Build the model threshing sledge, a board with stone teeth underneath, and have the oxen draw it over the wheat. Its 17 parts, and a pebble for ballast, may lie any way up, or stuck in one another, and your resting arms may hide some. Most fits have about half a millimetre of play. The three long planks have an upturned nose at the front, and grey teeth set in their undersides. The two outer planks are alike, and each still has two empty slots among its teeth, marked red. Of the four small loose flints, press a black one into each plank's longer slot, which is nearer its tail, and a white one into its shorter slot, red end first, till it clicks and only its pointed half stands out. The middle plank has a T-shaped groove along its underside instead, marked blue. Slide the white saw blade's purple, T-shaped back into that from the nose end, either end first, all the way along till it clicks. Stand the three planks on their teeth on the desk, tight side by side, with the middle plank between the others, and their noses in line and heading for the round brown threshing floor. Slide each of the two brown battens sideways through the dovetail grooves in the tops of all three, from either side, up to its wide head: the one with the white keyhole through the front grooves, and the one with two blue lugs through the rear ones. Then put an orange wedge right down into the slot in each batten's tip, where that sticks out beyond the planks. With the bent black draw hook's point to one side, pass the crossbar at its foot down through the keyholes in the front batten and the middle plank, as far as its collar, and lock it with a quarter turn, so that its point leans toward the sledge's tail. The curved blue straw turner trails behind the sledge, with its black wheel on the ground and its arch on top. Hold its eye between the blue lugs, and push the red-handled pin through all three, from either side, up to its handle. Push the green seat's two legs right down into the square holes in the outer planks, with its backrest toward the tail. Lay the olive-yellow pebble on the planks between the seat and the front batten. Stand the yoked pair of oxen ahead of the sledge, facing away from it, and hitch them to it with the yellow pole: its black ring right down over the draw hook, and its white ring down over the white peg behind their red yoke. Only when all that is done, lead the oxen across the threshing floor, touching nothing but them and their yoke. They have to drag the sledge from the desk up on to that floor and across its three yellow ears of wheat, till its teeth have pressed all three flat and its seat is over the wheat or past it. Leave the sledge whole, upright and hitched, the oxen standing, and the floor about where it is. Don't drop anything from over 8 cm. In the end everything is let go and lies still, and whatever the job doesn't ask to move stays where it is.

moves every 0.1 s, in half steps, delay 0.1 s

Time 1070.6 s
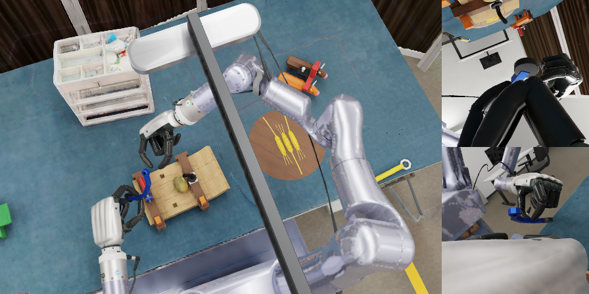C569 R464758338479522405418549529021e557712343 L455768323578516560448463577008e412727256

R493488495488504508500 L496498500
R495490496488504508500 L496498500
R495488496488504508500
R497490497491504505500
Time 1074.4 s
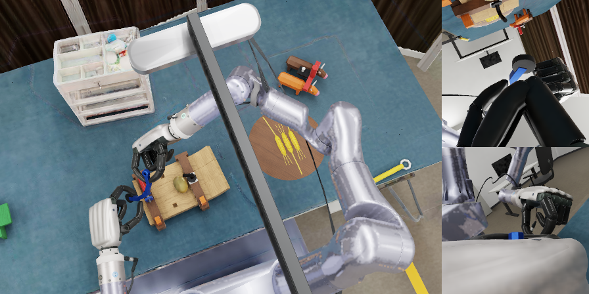C569 R461756328479513403416548525009e557716341 L452767321578516560448463577017e410726252

L485498490e488486480
L488498491e491488479
L487498488
L486498488
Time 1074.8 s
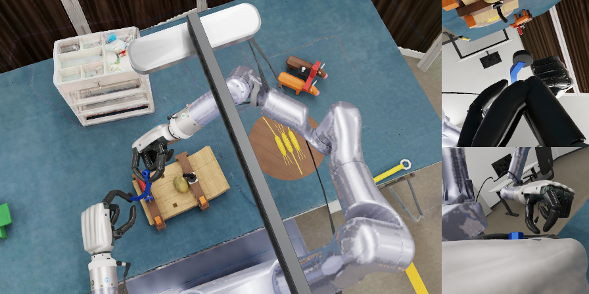C569 R461756328479513403416548525009e557716341 L449766318578516560448463577017e408724249

L489498489
L488498491
L488498491
L490498492
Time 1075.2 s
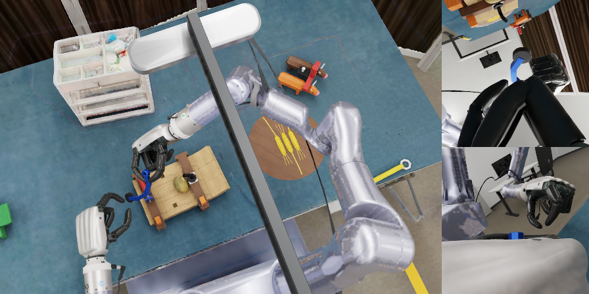C569 R461756328479513403416547525009e557716341 L447766317578516560448463577017e407722248

L496500494
hold
hold
hold
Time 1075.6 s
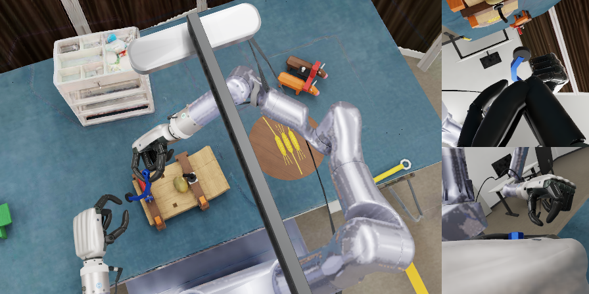C569 R461756328479513403416547525009e557716341 L446766316578516560448463577017e407722246

R496504499486510497496 L482508486497492501500
R490508498475518492496 L462516476497482503500
R488512497471520491496 L454520471494476504505
R489510496471520491496 L456520470495474502505
R489508496471522491496 L474512483497484501500e508508458
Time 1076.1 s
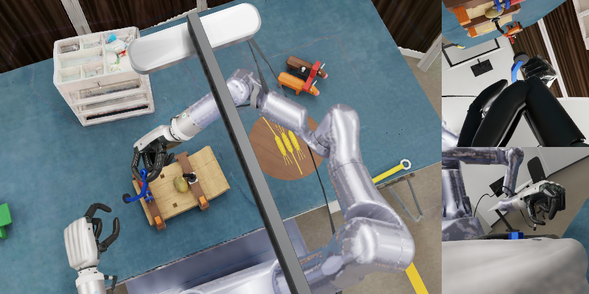C569 R458757328465496406423557527009e557718340 L437769310568520571438464570018e408723242

R490510498471522491496 L493504495e503502471
R489508500474522490496
R489508500474524490496
R491506501476524490496
